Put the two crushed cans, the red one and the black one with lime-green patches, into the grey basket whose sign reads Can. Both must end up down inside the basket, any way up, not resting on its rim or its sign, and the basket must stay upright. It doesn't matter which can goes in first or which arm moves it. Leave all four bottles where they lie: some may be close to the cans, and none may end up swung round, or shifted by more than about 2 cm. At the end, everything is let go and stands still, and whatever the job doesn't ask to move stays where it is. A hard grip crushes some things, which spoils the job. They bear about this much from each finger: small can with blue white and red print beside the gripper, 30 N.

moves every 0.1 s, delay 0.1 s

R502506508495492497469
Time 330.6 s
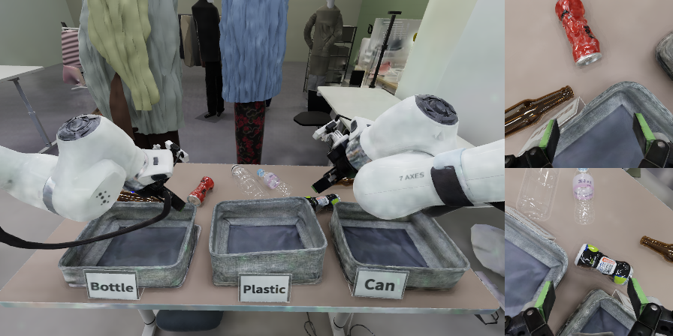C533 R556599386480582554577479560087e608503255 L447617382517588544583511445087e400502263

R504512516489483494469
R505513523484478492471
R503510521483476492481
R502509515483475492491
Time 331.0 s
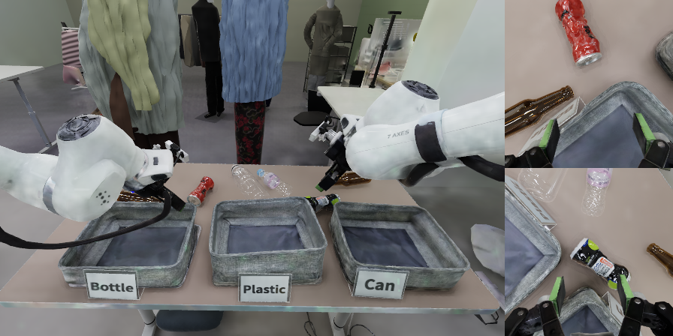C533 R558604391478591534557484580061e607502267 L447617382517588544583511445087e400502263

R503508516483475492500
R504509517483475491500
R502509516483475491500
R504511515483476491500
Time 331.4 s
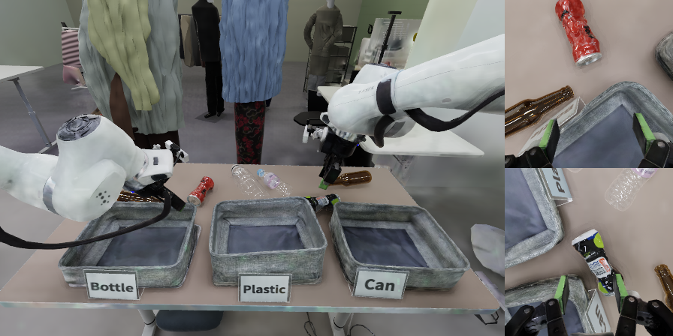C533 R560609397484599502522501598057e599506285 L447617382517588544583511445087e400502263

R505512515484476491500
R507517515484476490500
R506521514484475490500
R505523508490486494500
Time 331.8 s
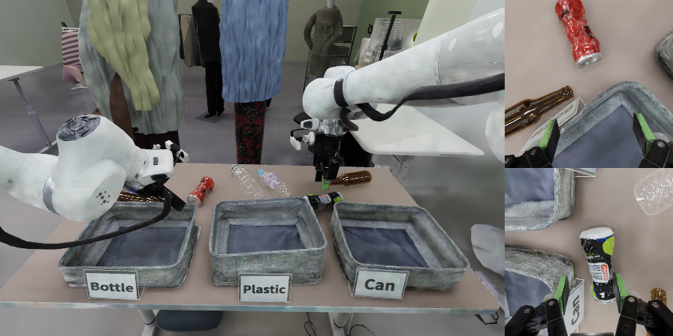C533 R563616401501597475487525596057e588515305 L447617382517588544583511445087e400502263

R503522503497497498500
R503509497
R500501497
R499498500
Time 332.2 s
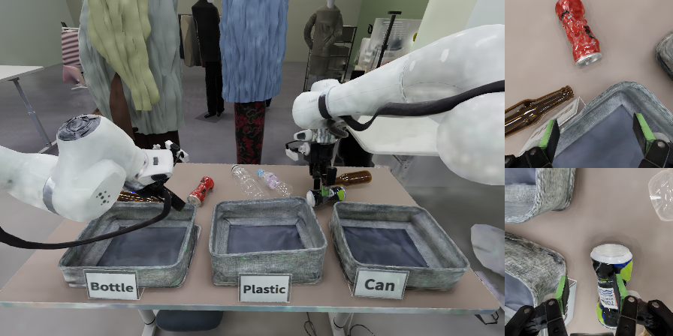C533 R564624402507595470481531593057e584521312 L447617382517588544583511445087e400502263

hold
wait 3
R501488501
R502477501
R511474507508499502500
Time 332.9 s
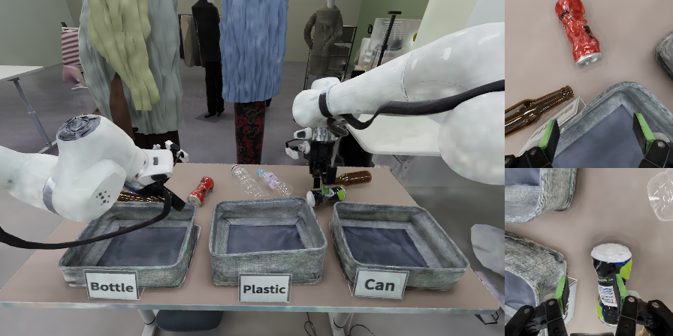C533 R564621403507595470481531593057e585520311 L447617382517588544583511445087e400502263

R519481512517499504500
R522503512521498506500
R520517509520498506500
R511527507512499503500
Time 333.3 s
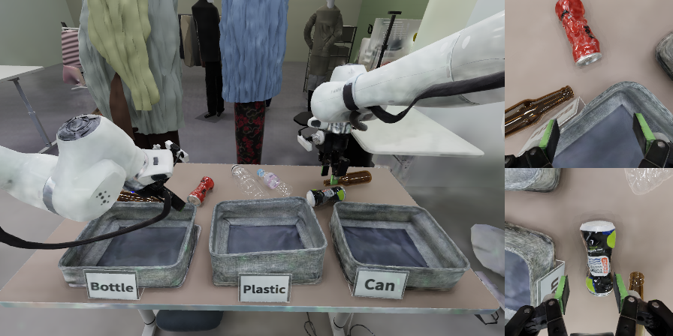C533 R571616408501600493478507597057e591513302 L447617382517588544583511445087e400502263

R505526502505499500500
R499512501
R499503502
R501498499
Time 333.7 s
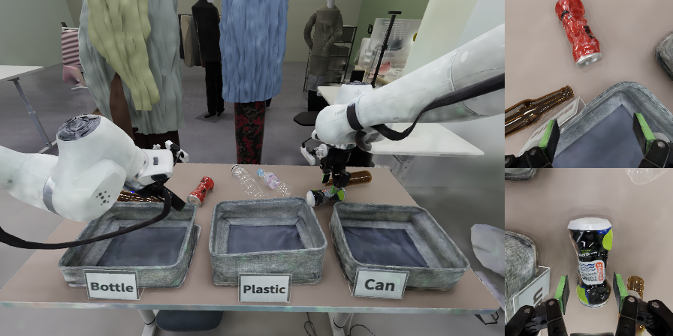C533 R573624409500600500477500597057e592512300 L447617382517588544583511445087e400502263

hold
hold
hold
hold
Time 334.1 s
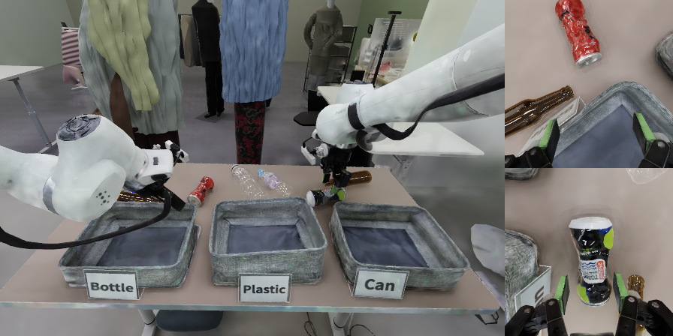C533 R573624409500600500477500597057e592512300 L447617382517588544583511445087e400502263

hold
R499511501
R498521502
R498530503
R498529503
R499521501
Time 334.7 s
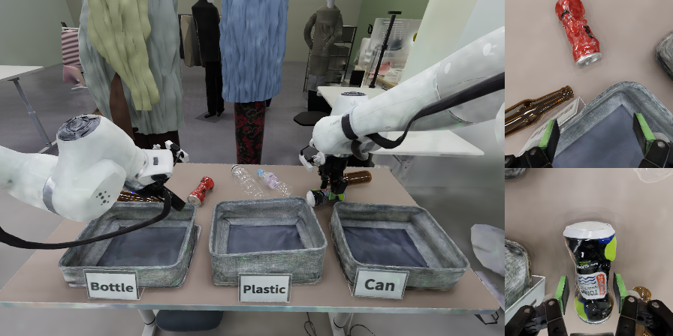C533 R573632409501600500477500597057e590514303 L447617382517588544583511445087e400502263

R499516500
R499508500
R499503501
hold
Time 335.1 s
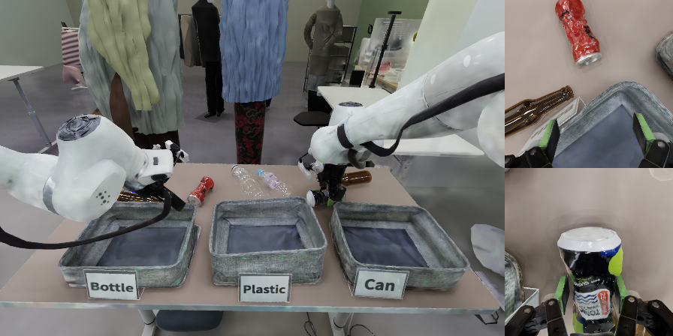C533 R573638409501600501477500597057e589516306 L447617382517588544583511445087e400502263

hold
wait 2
R500500500499500501486
R500499500499500501486
R500499501500500500489
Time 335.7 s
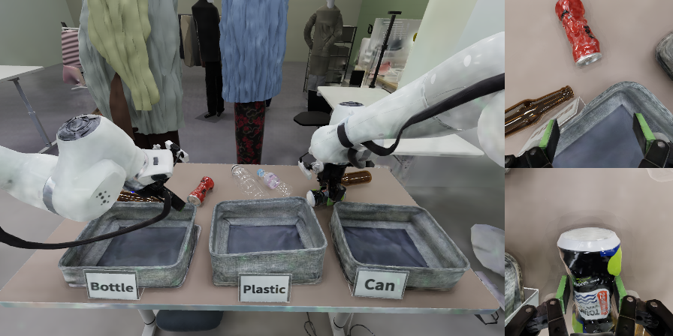C533 R573638409500600500477500597050e589516306 L447617382517588544583511445087e400502263

hold
R500490500
R501478500
R501462499
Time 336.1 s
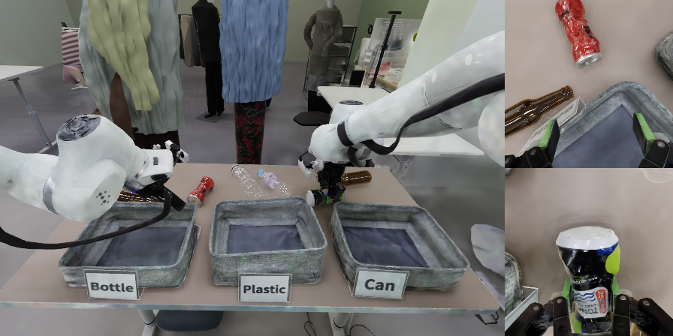C533 R572636410500600501477499597044e590515305 L447617382517588544583511445087e400502263

R501456498
R501456498
R501457499
R501466499
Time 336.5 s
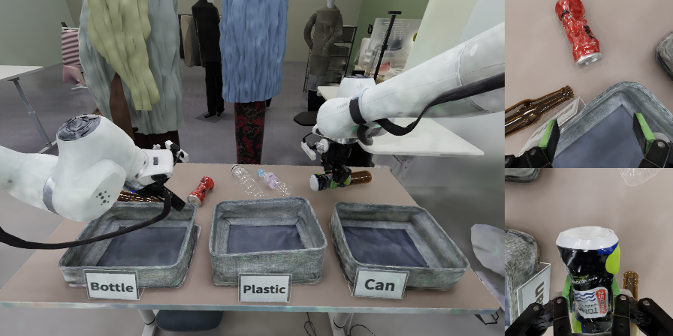C533 R572618410500600501477499597044e593511299 L447617382517588544583511445087e400502263

R501473499
R501489499
R500496500
hold
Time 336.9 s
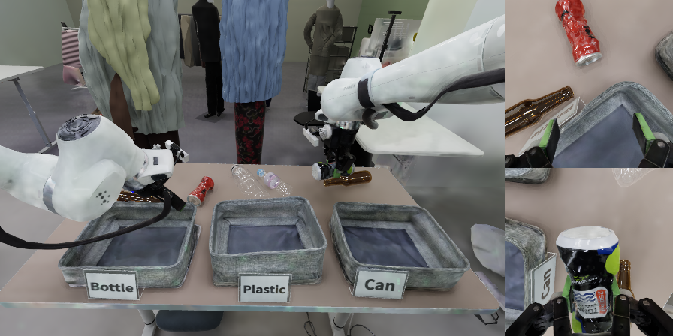C533 R572609410500600500477500597044e595510296 L447617382517588544583511445087e400502263

hold
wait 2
R509500489500508500500
R517499478500517500500
R523499468501525499500
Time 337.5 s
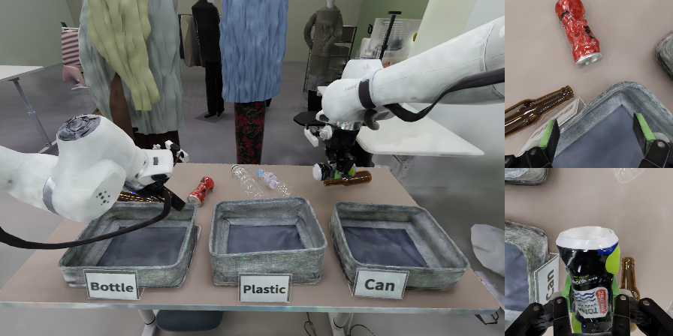C533 R575609407500600500486500599044e596509294 L447617382517588544583511445087e400502263

R522499467502530499500
R520501470502531499500
R520500473501532499500
R519499475501532498500
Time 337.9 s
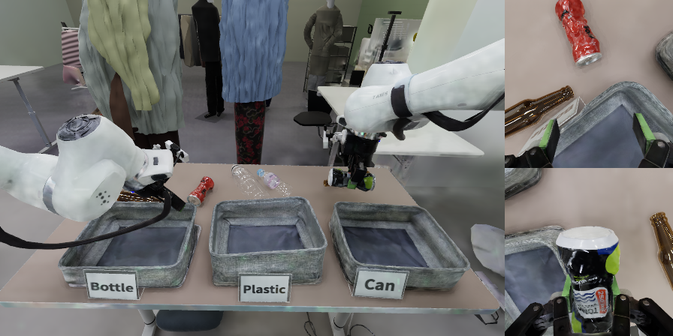C533 R584609395501600501531499595044e602504282 L447617382517588544583511445087e400502263

R517500475501531498500
R516500475501531499500
R517500476502532499500
R518499477502532499500
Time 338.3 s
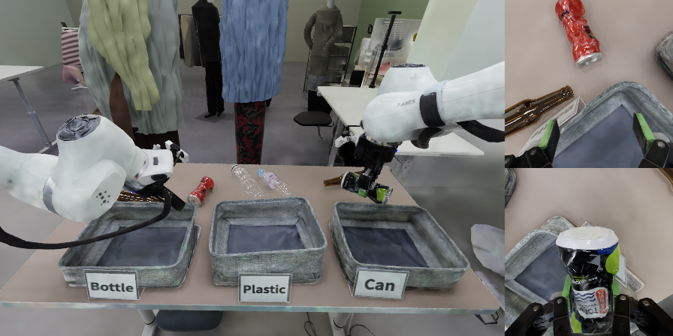C533 R591608385504600501572497569044e608503273 L447617382517588544583511445087e400502263

R517500476501532499500
R518500475501532499500
R518500474501532498500
R519500471501532498500
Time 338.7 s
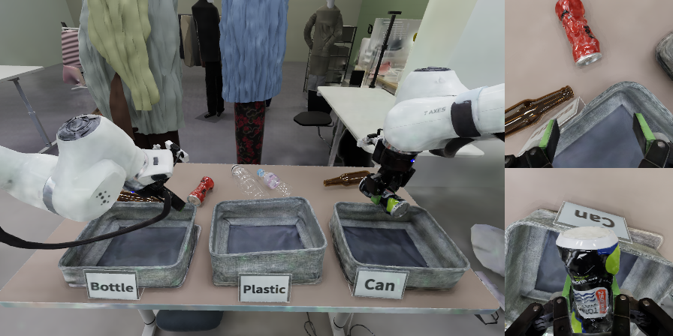C533 R598608375505600500596495527044e611502263 L447617382517588544583511445087e400502263

R521499470501532498500
R525506467501529499500
R526512463501527499500
R520533471501515499500
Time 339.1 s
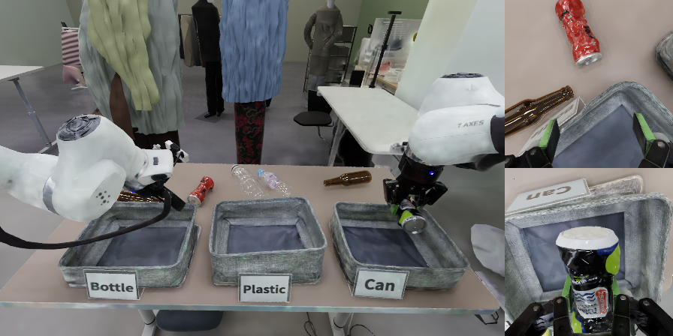C533 R608610362507600498598493480044e613503252 L447617382517588544583511445087e400502263

R512547483501503499500
R503554494
R503549500
R501532503
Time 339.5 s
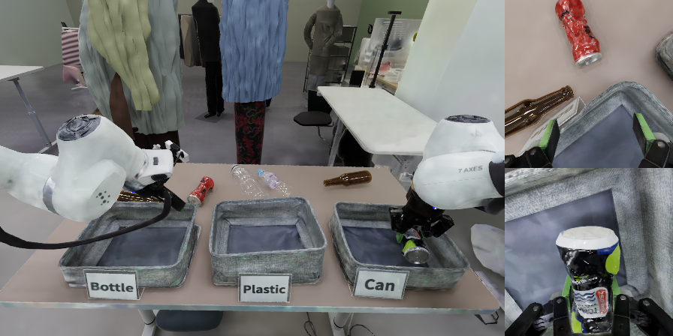C533 R612628355507600498596492473044e612503252 L447617382517588544583511445087e400502263

R500523501
R501509500
R501503499
R501499500500500500523
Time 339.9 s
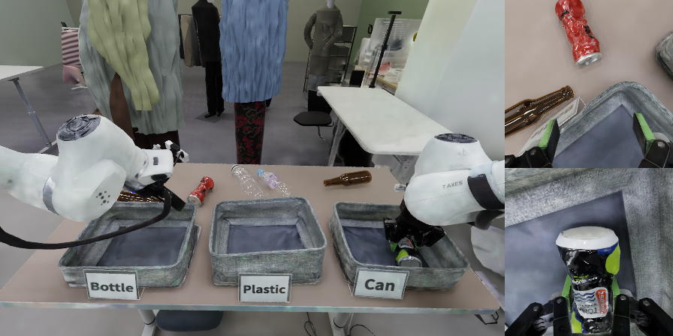C533 R612636355507600498596492473044e611502260 L447617382517588544583511445087e400502263

R501499500500500500523
R501499500500500500521
R500500499500500500512
hold
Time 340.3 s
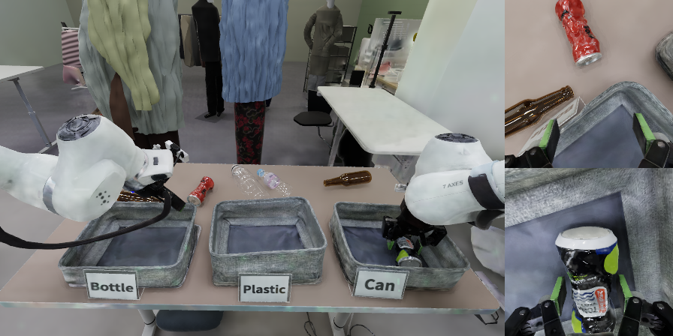C533 R612636355507600498596493472065e611502260 L447617382517588544583511445087e400502263

hold
hold
hold
R500486500 L504495510499498499485
R500472500 L508489520499496499485
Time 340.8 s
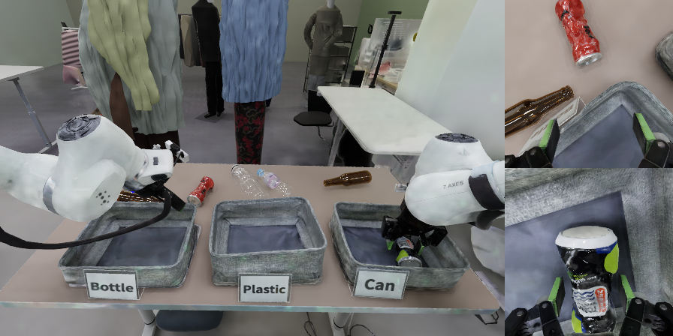C533 R612635355507600498596493473067e611503258 L448617382517588544583511445086e401503264

R502450499 L513488531498493498487
R502441499 L515492534497491498500
R509437499499500500520 L516502536496490498500
R516439498499500500520 L515508537496490497500
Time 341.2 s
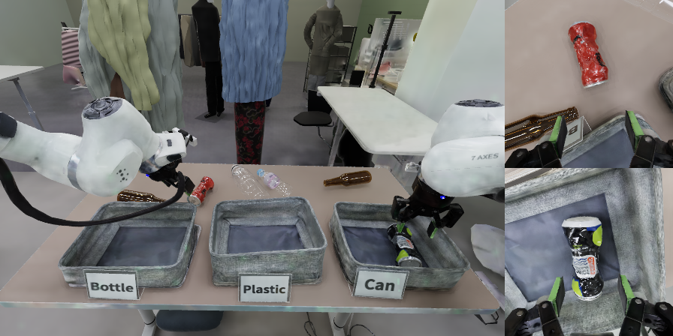C533 R613615355508600499596492473068e613505245 L453613394516589543589506455072e405503273

R528443497499500501518 L514516535497490497500
R533445497499500501509 L512521532497491498500
R535449497 L511519525498493499500
R533450498 L509516521499495499500
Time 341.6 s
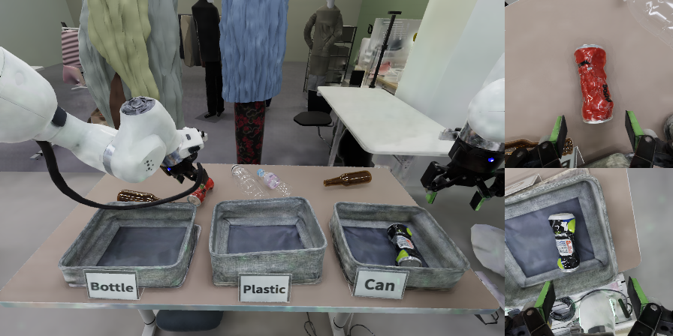C533 R625591354507600498596493472087e614507236 L459620408513591540594501467072e410506288

R525463498 L504507510
R519473499 L501502504
R508490500
R502497501
